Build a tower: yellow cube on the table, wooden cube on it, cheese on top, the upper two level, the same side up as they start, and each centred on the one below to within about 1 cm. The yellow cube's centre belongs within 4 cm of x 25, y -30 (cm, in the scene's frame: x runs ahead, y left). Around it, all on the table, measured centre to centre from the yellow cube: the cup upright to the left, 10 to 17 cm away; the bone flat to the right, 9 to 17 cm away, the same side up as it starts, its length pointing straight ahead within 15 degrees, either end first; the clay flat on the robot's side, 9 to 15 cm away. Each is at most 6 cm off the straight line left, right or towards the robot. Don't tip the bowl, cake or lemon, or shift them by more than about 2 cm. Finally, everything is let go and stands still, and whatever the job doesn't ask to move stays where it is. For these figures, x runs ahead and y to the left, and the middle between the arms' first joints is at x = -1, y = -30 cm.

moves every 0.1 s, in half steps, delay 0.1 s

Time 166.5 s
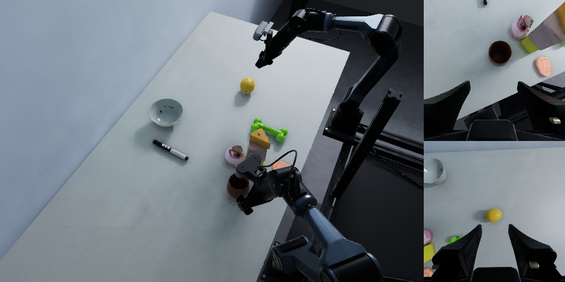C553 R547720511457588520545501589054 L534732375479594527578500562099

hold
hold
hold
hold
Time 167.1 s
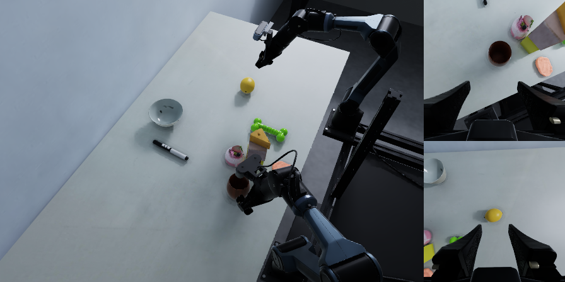C553 R547720511457588520545501589054 L534732375479594527578500562099

done
